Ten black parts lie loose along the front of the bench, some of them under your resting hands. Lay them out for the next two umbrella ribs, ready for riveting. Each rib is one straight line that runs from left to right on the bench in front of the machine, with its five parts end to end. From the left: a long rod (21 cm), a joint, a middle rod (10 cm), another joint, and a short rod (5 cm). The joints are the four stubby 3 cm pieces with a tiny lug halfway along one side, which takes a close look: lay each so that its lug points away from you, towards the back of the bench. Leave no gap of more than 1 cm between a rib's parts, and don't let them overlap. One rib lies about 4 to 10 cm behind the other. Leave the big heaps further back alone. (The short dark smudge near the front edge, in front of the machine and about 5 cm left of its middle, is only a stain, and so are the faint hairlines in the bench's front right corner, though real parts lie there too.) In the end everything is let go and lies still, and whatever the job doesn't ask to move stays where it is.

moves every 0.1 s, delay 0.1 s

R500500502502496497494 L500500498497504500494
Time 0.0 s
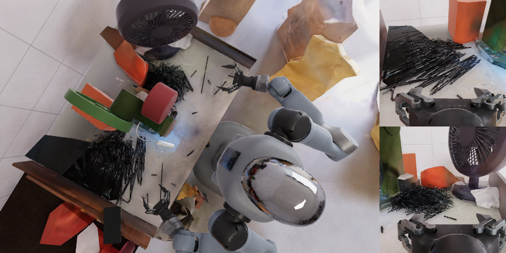C586 R537797334408530524525499597104e660751249 L454797192444559558572500569104e586761132

R500500503504493494494 L499500496495508500494
R501500508508487489483e519485547 L498501490490514501483e470479454
R501501509510482486486e520481561 L497502487487518501486e460470445
R501501512512478481474 L497503483483523501474
R502502514513476479481 L497502482481526501481
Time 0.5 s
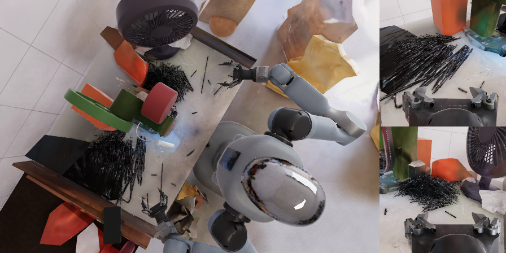C586 R537797337410544508501484599085e665746268 L454797189457567560586510549086e572753115

R501499515515474479471 L495502480480527501471
R502501516514475479480 L495502480481527501480
R502501516514475479471 L495502480481527502471
R502500516514475479480 L495502480481527502480
R502500516514475479471 L495501481481527501471
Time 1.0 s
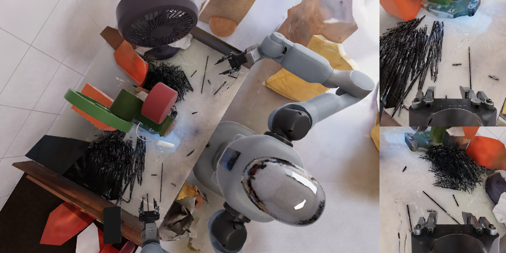C586 R537797344435575487449470581045e662732307 L453797181483586548598521495045e543735097

R501500517514475479480 L494500481481526501480e447460491
R501500516514475479488 L494500482481526502487e451461496
R501500516514474479500 L496501481480527501500
R501500515513476480500 L496501483482526501500
R501500515513477481500 L495500484483524501500
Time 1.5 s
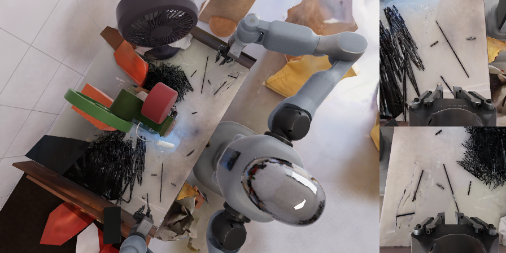C586 R538797351475596488410482540021e644714336 L451798171498598520581513443021e519719094

R502500512510481485500 L497500487486519501500
R502501509508486488500 L497499491489516501500
R502502506505491492500 L499500494493510500500e487487504
R501501502503494495500 L499500497496506500500e491488502
R502501502501498497500 L500501498498503500500
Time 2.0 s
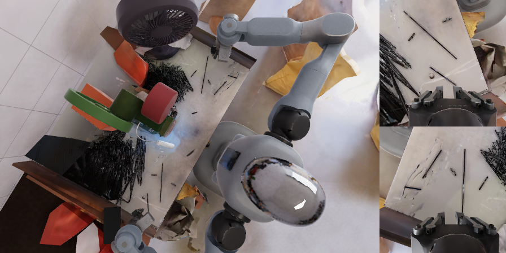C586 R538797356498600500401498513021e628703348 L449798166500600500562500422021e507713097

hold
hold
hold
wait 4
R492512502498501501500
R484524504495502501500
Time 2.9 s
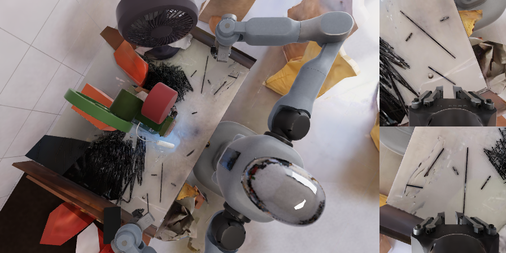C586 R538798356499600499401499512021e625702349 L449798166500600499561499420021e506711097

R479536507493503500500
R475542510492504500500
R483533509494503500500
R492521509497502500500
R496509505
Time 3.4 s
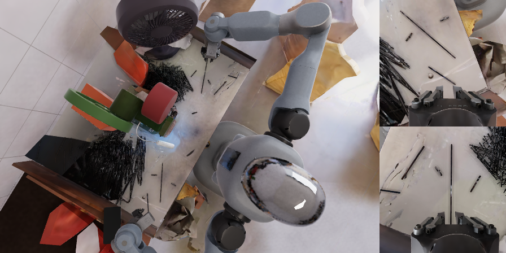C586 R527814358497599488401499516021e609698354 L449798166500600499561499420021e506711097

R499503502
hold
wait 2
R499503499
R499506499
R500506499
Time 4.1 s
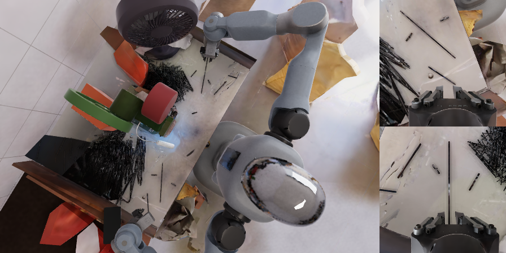C586 R527816359497599487401499516021e607698355 L449798166500600499561499420021e506711097

R500506500
R500506499
R500506499
R500506500
R499507500
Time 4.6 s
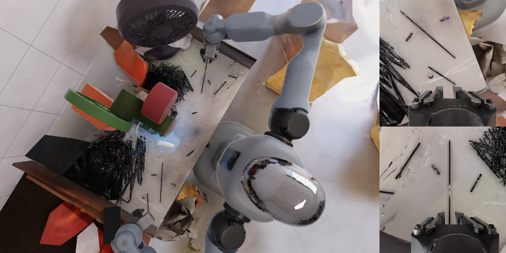C586 R527819358497599487401499516021e605699355 L449798166500600499561499420021e506711097

R500506500
R500504500
R500504501
R500504501
R501503501
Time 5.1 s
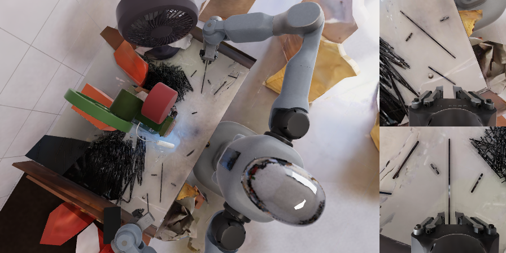C586 R526821358497599487401499516021e604699355 L449798166500600499561499420021e506711097

R500503501
R499503501
R500503501
R500500500
hold
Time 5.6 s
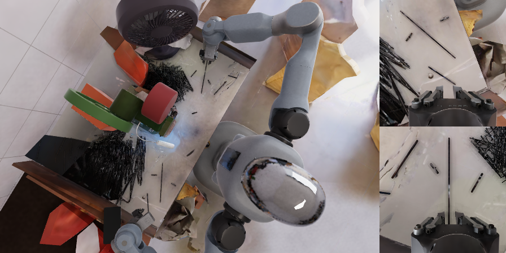C586 R526822358497599487401499516021e603699355 L449798166500600499561499420021e506711097

hold
hold
R500501500500500500480
R500502500500500500480
R500502500500500500488
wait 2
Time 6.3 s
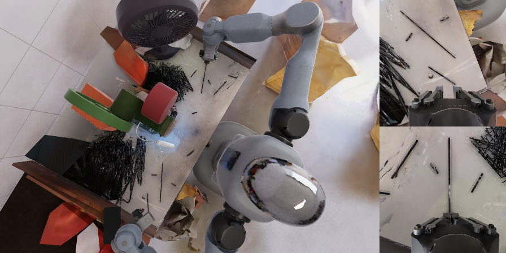C586 R526822358497599487401499516003e604699355 L449798166500600499561499420021e506711097

hold
R500491501
R500481501
R498475490
R496475479500501501499
R495480459500502501499
R494485447501504502499
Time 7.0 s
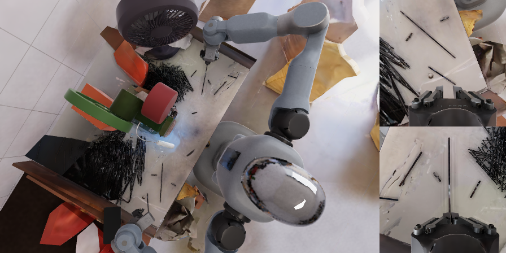C586 R526814352498599487402500519003e607698355 L449798166500600499561499420021e506711097

R494490430500503502499
R492493423500504502499
R491495420499503501499
R492497421499503501499
R491498424500503500499
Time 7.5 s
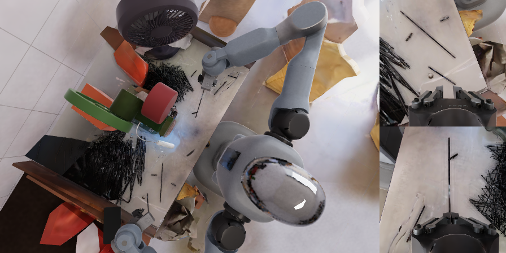C586 R522810319494599489404497529003e602696354 L449798166500600499561499420021e506711097

R491499424500503500499
R487499426499503500499
R487499436502504499499e390437466
R483501437502504499499e397459457
R481503435502504499499e409481454
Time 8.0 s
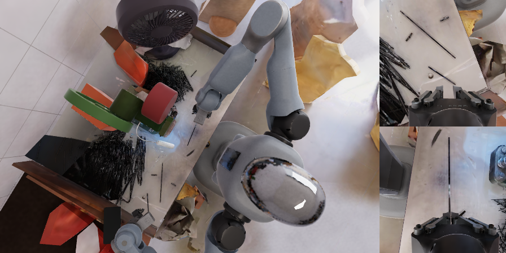C586 R516810281493599487408498539003e563681348 L449798166500600499561499420021e506711097

R478505435501503500499
R475507436500504500499
R475509439499504500499e442511453
R473509443499504500499e449507449
R477508455500503500499
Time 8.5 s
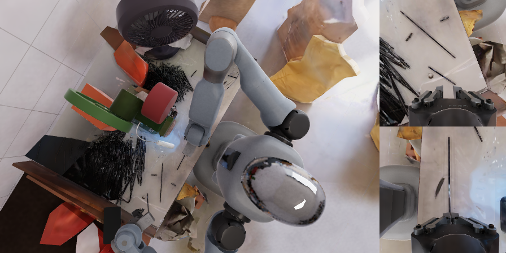C586 R506814249494599488411500546003e527680326 L449798166500600499561499420021e506711097

R479506464500503501499
R487504477e483498473
R491502485e489493478
R494501497
R497500500
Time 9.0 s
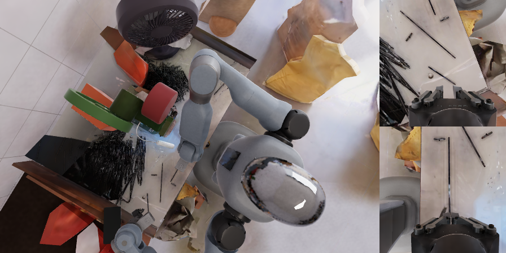C586 R499816235493599488413500549003e515682311 L449798166500600499561499420021e506711097

hold
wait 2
R499503500
R499508500
R499511500
R499511500
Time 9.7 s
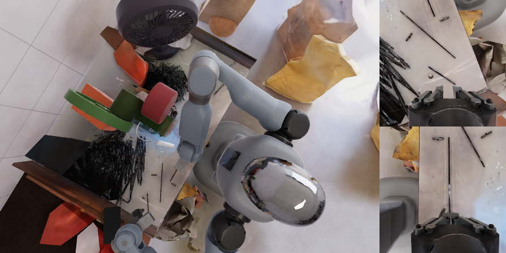C586 R499818235493599489413500549003e514683310 L449798166500600499561499420021e506711097

R499509500
R500507500
R499505500
R499504500
R500502500500500500518
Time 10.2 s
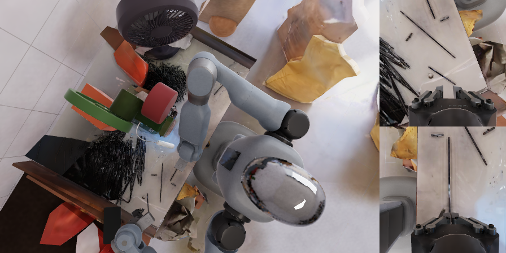C586 R498821235493599488413500550003e513686310 L449798166500600499561499420021e506711097

R500501500500500500518
R500501500500500500515
R500501500500500500505
hold
hold
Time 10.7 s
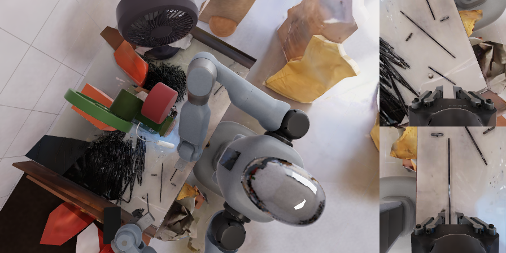C586 R498822235493599488413500550020e513687310 L449798166500600499561499420021e506711097

hold
hold
hold
R500494500
R500487500
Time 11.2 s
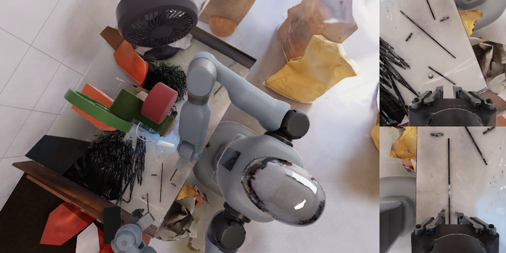C586 R498822235493599489413500550020e514686311 L449798166500600499561499420021e506711097

R507483505
R514483511
R525487522500502499500e517477514
R532490531500503499500e521476517
R537494544501507498500
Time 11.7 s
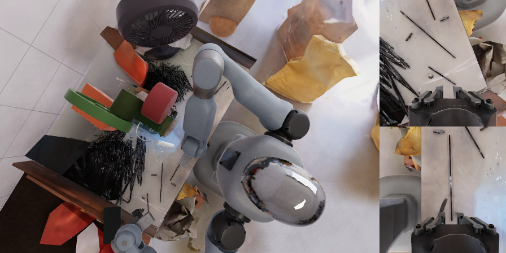C586 R504815241493599488414500551020e520679316 L449798166500600499561499420021e506711097

R536496549501511498500
R529498556500517498500
R522498560500522498500
R510500563501527500500e544480524
R503502562501530501500e540482518
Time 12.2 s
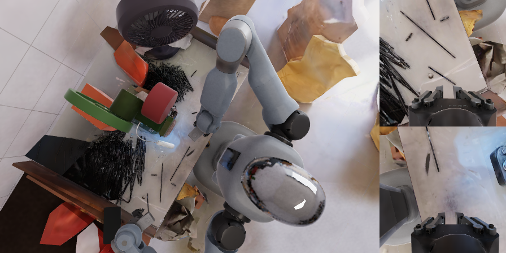C586 R517814269492599491433501574020e539673334 L449798166500600499561499420021e506711097

R498502555501528502500
R496502545500526502500
R497501528500517501500
R497501518500510501500
R498500507500505501500
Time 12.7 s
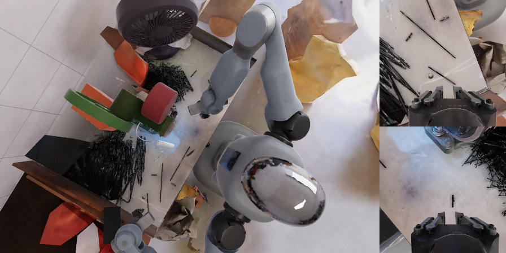C586 R516815291487599496468500595020e555670341 L449798166500600499561499420021e506711097

R499500503
hold
hold
hold
R496504498
R493509497
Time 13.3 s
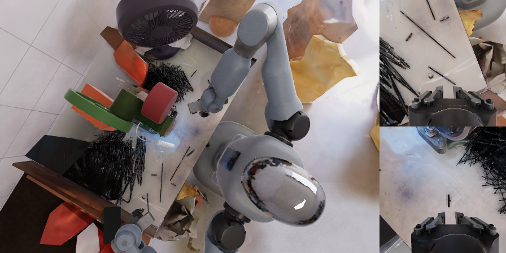C586 R516816292487599497472499596020e555670342 L449798166500600499561499420021e506711097

R492512498
R492513498
R494511499
R497508500
R499505500
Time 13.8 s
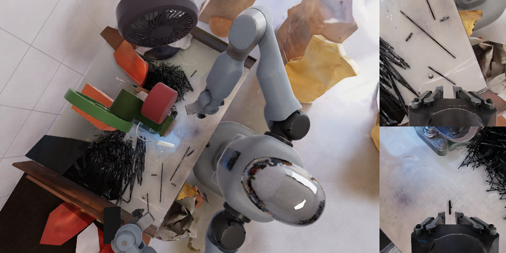C586 R513821291487599496472500596020e550674341 L449798166500600499561499420021e506711097

R499504500
R499503500500500500481
R499502500500500500481
R499501500500500500488
hold
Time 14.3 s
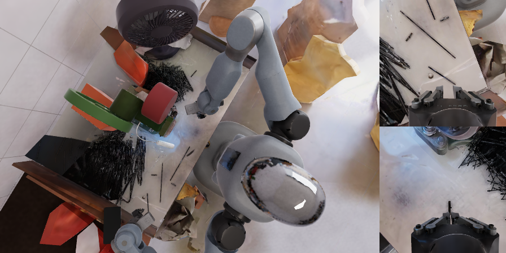C586 R513823291487599496472500596004e549675341 L449798166500600499561499420021e506711097

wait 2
R500493500 L501505510500505500500
R500486500 L501509520500509500500
R504482496500491500498 L504518537500517499500
R510482492500483500498 L505523549500523499500
R520486487500471499498 L506528558499528499500
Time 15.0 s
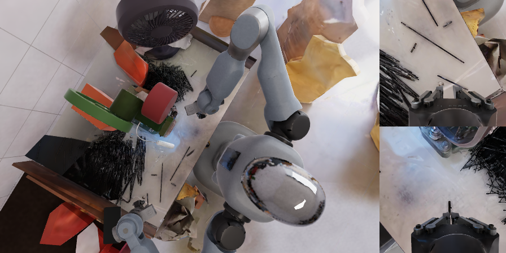C586 R513818290487599496463499593004e551671340 L449802177499600500545500411021e496709102

R527490483500460499498 L505530560499529500500
R527497484500463499498e488480482 L505526551500524499500
R524502487500469499498e482484480 L504521539499518499500
R516504492500479500498 L500514523499511500500
R511503496500488500498 L501508514500507500500
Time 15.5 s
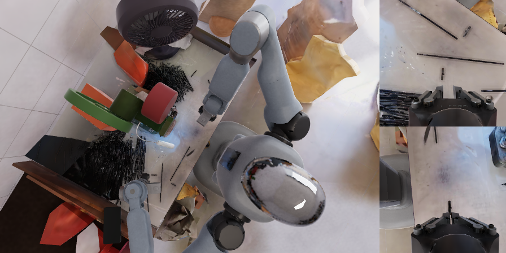C586 R523815283492599489417499556004e548663334 L451814204499600500504500400021e471705121

R506502498500495499498 L499504504
R504501499 L500502501
L500501498
L500501499
hold
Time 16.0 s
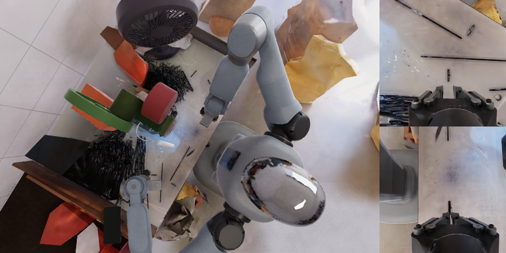C586 R525816282493599488413500550004e546663333 L451815206499600500500500400021e468706124

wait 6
R500502500 L501503499
R500505500 L502505499
R500506499 L503506499
R500505499 L502504500
R499505499 L502504500
R499506500 L502504500
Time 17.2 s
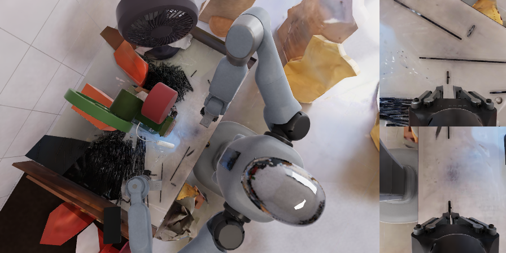C586 R526818282493599488414500550004e545665333 L452818206499600500500500400021e468706124

R499506500e493503497 L503505500
R500505500e493502496 L503504500
R500505500 L503505500
R500504500 L502505500
R500504500 L502506500
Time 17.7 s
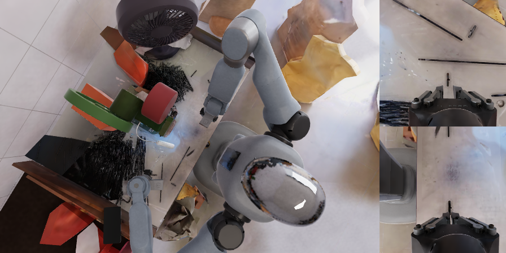C586 R525821282493599488413500550004e542666333 L453820206499600500500500400021e467707125

R500502500 L501504500
R500502500 L501503500
R500503500 L500503500
R500503500 L500504500
L500503499
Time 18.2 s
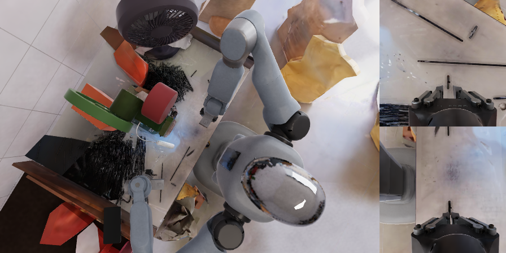C586 R525822282493599488414500550004e542668333 L454822206499600500500500400021e467707125

L500503500
L499503500
L500500500
L500500500
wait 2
R500500500500500500517 L500501500500500500480
R500500500500500500517 L500502500500500500480
R500500500500500500514 L500502500500500500489
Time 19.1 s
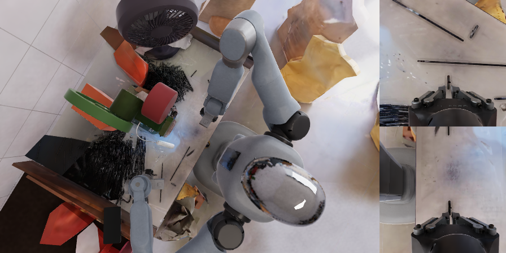C586 R525822282493599488413500550011e541668333 L454823206499600500500500400008e467707126

R500500500500500500505
hold
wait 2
R500493500 L500494499
R500487500 L500487499
R500484503500498500500 L505482502
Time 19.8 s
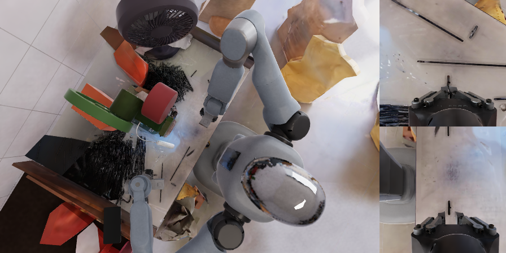C586 R525821282493599488413500550020e542666332 L454822206499600499500499400004e467707125

R501484506501497500500 L509482506
R501487513501494501500 L519486509
R502490517501491500500 L525488510500502500498
R502493522502490500500 L533492513500505500498
R499495526503489501500 L535494516501506500498
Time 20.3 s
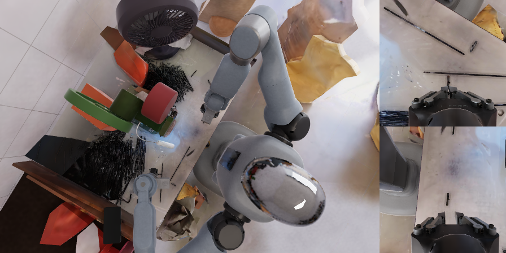C586 R526814288494599489408499540020e548658330 L462815209499600499499499400004e467706126

R501498527503489501500 L538496516500508500498
R500499527503488501500 L537498515500510500498e485494523
R501499527503488500500 L536498517500513500498e483493527
R500499527503488500500 L532498516500515500498
R500499527502488500500e507496501 L530498518500518500498
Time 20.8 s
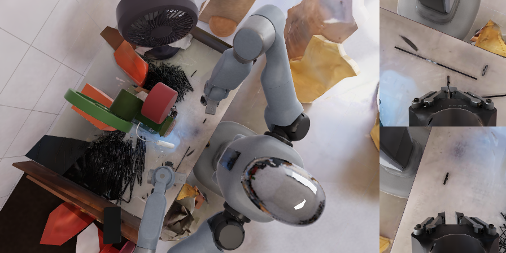C586 R527814300496600492402497518020e550653328 L479814217499600500482500402004e460704136

R500499527502489500500e508497502 L530500518500520500498
R500499528502489500500 L528499520500524500498
R500499527502488500500 L526499520500526500498e485491545
R500499527503488500500 L523499522500529500498e487489548
R500500527503488500500 L520499523500532500498
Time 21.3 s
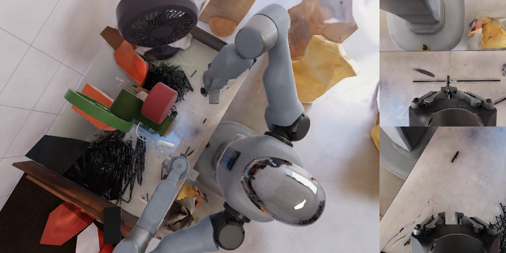C586 R527814313497600494400497494020e552652327 L494814228499600500444500417004e452703156

R501500527502488500500e504500503 L517501525500536500498
R501501528502489500500e505501504 L515501526500538501498
R500501527502489500500 L514501527500541501498
R500501526502488500500 L514501528501545500498
R501502525502489500500 L511502528501545500498
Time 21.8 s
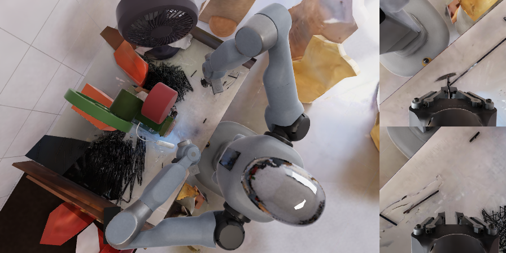C586 R528814326499600497404498472020e552652328 L503815240499600500403500475004e449699180

R501503524502490499500 L510503526500545500498e509471552
R500502520501492499500 L509502521500538500498e519445561
R499502516501493500500e504504506 L499500515500532503498
R500501511501495500500e505503505 L497501509500521502498
R501501505 L499501505499512501498e515476522
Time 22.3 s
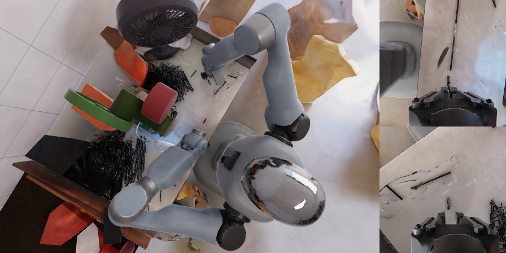C586 R528815336500600500410500456020e552653329 L509817251500600502410500543004e454685203

R500500502 L498500502500505501498e510483514
L497498502
L498499500
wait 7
R501505498 L499504499
R502510496 L499508498
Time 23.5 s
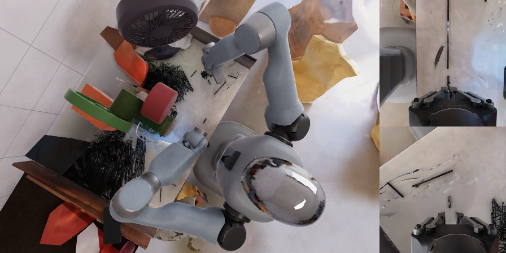C586 R528815337500600500411500455020e552654330 L508817252500600501413499550004e458680208

R502514495 L499511496e509493514
R501514494 L498512497e511490517
R500511496 L497508498
R499508498 L499506499
R498506500 L501505500
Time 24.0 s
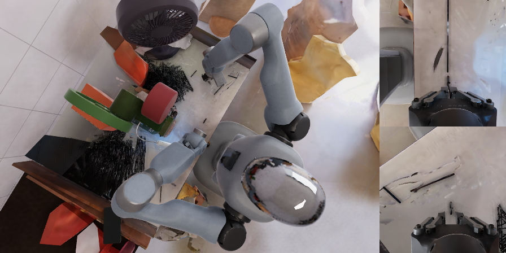C586 R530821335500600500410500455020e550658331 L507821250500600502413499550004e460678212

R498504500 L500505500
R498503500500500501481 L500503500499500500518e504498506
R498502500500500501481 L500502500499500500518e504496506
R498502499500500500488 L500501500500500500514
hold
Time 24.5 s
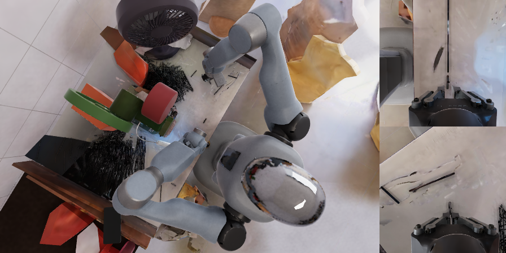C586 R530823335500600500410500455004e549659332 L508822251500600501413499550017e461678214

Re502501502
Re503501503
hold
hold
hold
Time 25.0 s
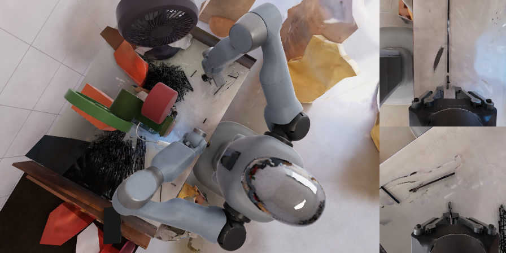C586 R530823335501600500411501455004e550659332 L508822250500600501413499550019e461678213

hold
R499494499 L500493500
R499487499 L500487500
R500482493500503501498 L499484493500494500500
R501482486500506501498 L499484485500489500500
R503486472500512500498 L497487472500481500500
R503490463500516500498 L495490461500474500500
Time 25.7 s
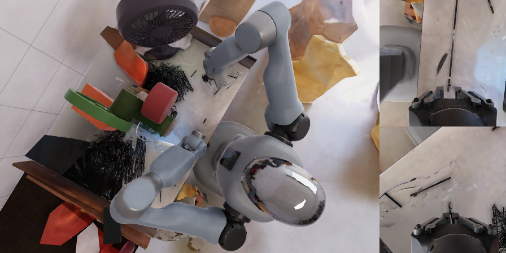C586 R530816332500600500407500463004e553654331 L507816246499600501408499538019e460674207

R505494452499518500498e508498502 L491495450500468499500
R506496447499521500498e508503507 L489496445500465499500
R506497443499523500498 L484498444499463499500
R507498443499522500498 L482498448499463499500
R508500443498522500498 L475499452499462500500
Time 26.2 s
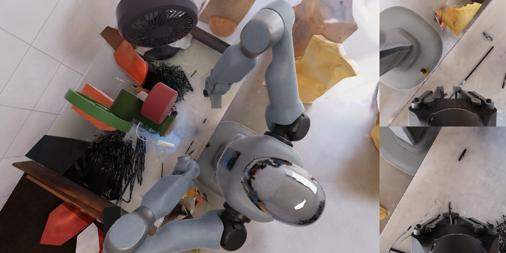C586 R532814309499600502400499502004e555655332 L500814221499600501403499478019e457671179

R509502443498522499498 L471500455500462500500
R508504446499520499498 L467502461500463500500e518507421
R507505449499519500498e472528502 L466503465500465500500e522510428
R506504458499515500498e469519493 L468503473500472501500
R505504468500511500498 L472502479500478501500
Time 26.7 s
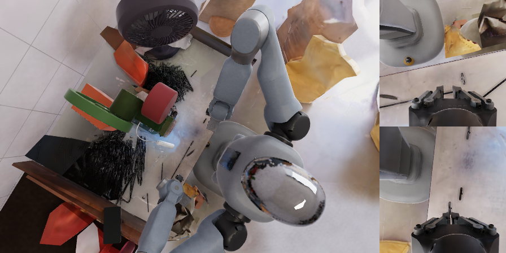C586 R535815284500600501409499541004e548667336 L485815201500600500436499423019e464673143

R503503479499507500498 L481501487500486500500
R504502486499504499498e479495482 L487501492500491501500
R501500494e483488481 L494501497501496501500
hold
hold
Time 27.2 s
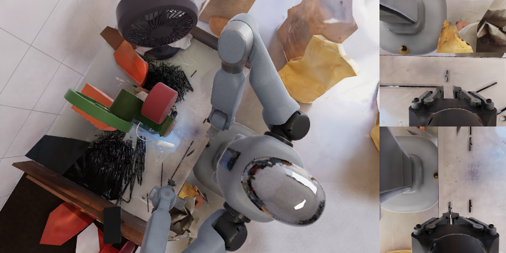C586 R536816276500600500414500550004e538669331 L478816195499600500451499413019e469675133

hold
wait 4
R501504500 L501505499
R501508501 L503509498
R501512500e483500485 L505512497
R500512501e481499483 L505513498
